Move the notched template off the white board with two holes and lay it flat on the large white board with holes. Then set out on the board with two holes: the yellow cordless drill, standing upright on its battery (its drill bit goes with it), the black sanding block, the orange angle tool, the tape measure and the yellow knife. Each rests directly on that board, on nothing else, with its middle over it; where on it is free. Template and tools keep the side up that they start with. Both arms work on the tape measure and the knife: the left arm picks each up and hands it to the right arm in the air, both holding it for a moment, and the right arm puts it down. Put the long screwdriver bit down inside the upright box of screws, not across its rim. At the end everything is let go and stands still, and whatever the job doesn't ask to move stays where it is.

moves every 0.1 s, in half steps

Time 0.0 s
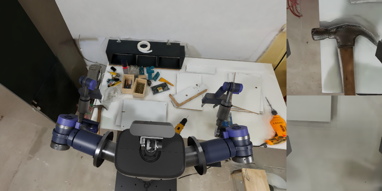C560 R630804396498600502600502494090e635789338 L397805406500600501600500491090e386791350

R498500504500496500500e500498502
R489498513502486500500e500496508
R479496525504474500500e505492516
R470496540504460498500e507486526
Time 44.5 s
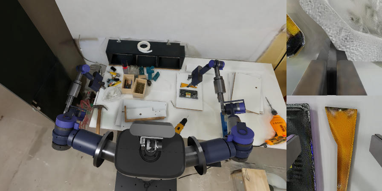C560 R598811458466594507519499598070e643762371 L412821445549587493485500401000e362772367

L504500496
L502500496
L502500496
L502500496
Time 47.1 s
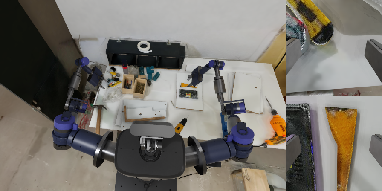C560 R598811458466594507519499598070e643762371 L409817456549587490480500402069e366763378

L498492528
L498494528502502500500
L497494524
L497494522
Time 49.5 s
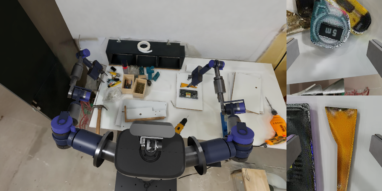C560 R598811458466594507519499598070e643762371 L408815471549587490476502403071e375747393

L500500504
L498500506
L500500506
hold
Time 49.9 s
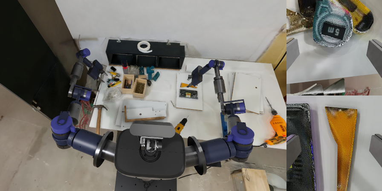C560 R598811458466594507519499598070e643762371 L407815472549587490476502403071e375745393

hold
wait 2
L504508500e502504498
L516524497502502500500e508512496
L520530495e510514495
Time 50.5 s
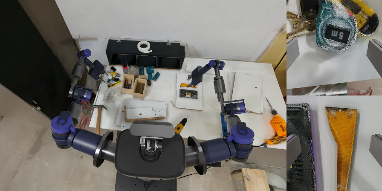C560 R598811458466594507519499598070e643762371 L410817473549587491476504403071e376746393

L510518495e506506498
L502504498
hold
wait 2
L504510496
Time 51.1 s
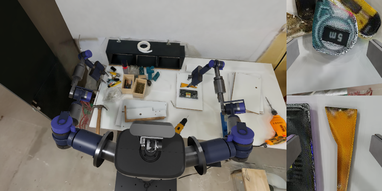C560 R598811458466594507519499598070e643762371 L410819472549587491475504403071e377748393

L508520492
L510526493
L514526495
L514520497
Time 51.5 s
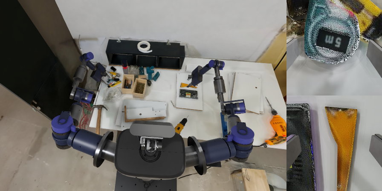C560 R598811458466594507519499598070e643762371 L413824471549587491475504403071e378750392

L508514498
L506510498
L502506500500500500463
L500502500500500500463
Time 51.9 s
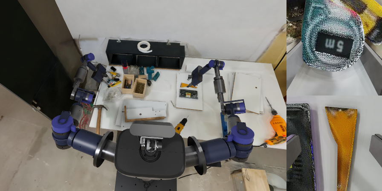C560 R598811458466594507519499598070e643762371 L414826471549587491476504403050e378751391

L500500500500500500481
L500500500498500500487
L500500500498500500487
L502500500500500500487
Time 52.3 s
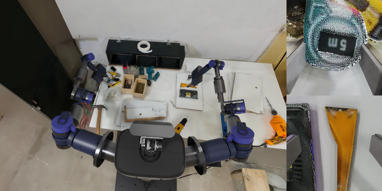C560 R598811458466594507519499598070e643762371 L413826471549587491476504403047e378750392

L500486500
L500470500
L521442489500492500490
L537420478500484500490
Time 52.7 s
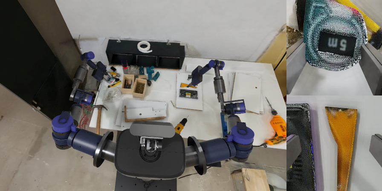C560 R598811458466594507519499598070e643762371 L417816470549587494480504402047e376753389

L543420472500482498490
L543420474500482500490
L543418474500482500490
L545416476500482500490
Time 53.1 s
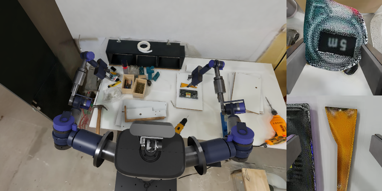C560 R598811458466594507519499598070e643762371 L426798465550587501495504400047e373760384

L525452487500492500490
L508488498
hold
hold
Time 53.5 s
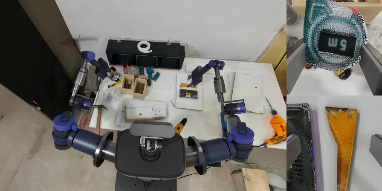C560 R598811458466594507519499598070e643762371 L429795463550587501497503400047e374760384

hold
hold
hold
L522506493e512508497
L580514470498502504490e546524496
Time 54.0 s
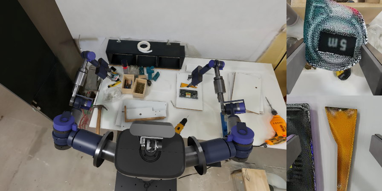C560 R598811458466594507519499598070e643762371 L432795462549587501497503400047e377762383

L655522436494504506490e590540491
L711518404494506506490e625550481
L734504379496506502490e644550468
L733484363e648546454
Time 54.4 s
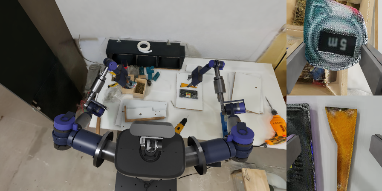C560 R598811458466594507519499598070e643762371 L475797441546589498495500400047e401771378

L705470363500502496490e635536449
L660462383500502492490e608524452
L598472425500502494490e568512466
L537488472e525506487
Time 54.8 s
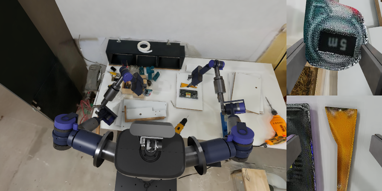C560 R598811458466594507519499598070e643762371 L504791421549587497494500400047e421775370

L506498496
hold
hold
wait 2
R474494495e490502503
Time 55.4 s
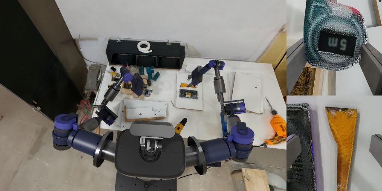C560 R597811458466594507519499598070e641762371 L504791420549587496493500400047e421775370

R407476481500496504500e460510504
R325452457502490508500e426518506
R268430428503488512500e398520506
R246414398503486514500e384520500
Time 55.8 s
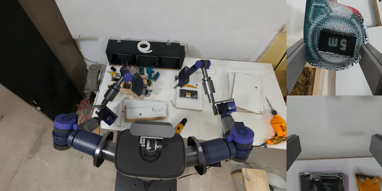C560 R559800446460591506514500599070e626766372 L504791420549587496493500400047e421775370

R257406377503486516500e380516494
R291408371501488516500e389512488
R342422386501490512500e409506487
R406450427502494508500e443502491
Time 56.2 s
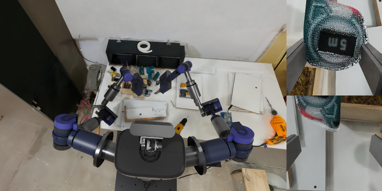C560 R520783422450587503506500600070e606768370 L504791420549587496493500400047e421775370

R464480470e478502495
R494496494
hold
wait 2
R484526497e493510490
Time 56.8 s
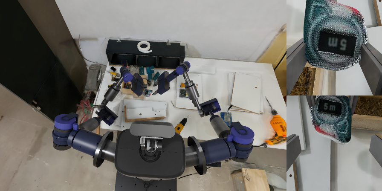C560 R517782421449586504506499600070e604769369 L504791420549587496493500400047e421775370

R457576490e486528471
R453586487e484532467
R475546489e491516482
R494510496
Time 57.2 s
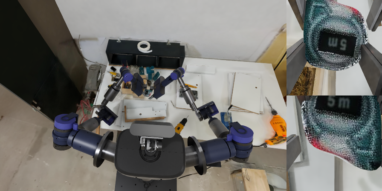C560 R511795418450587503506500600070e602773365 L504791420549587496493500400047e421775370

hold
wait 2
R500492504
R500484508
R500488506500500500464
